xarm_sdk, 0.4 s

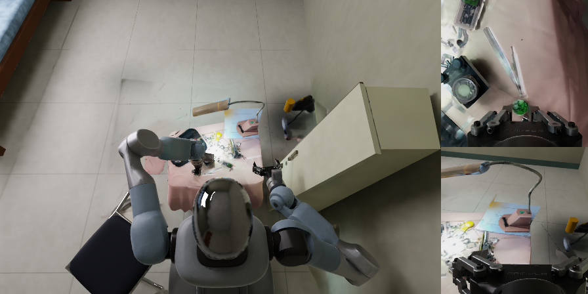R 437 -231 228, 83 7 -55, 11 -99 5, 104. L 460 112 12, 0 0 -100, -99 15 0, 25. Camera -95 11 1386, 47 -2 -88, -2 -100 1
right.set_servo_cartesian([437.0, -231.0, 228.1, 175.2, -56.7, 10.6])
right.set_gripper_position(850)
left.set_servo_cartesian([460.2, 112.4, 12.0, 180.0, -0.2, -98.7])
left.set_gripper_position(203)

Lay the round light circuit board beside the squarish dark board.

left.set_servo_cartesian([462.7, 108.9, 37.5, 180.1, 0.0, -99.7])
left.set_gripper_position(155)
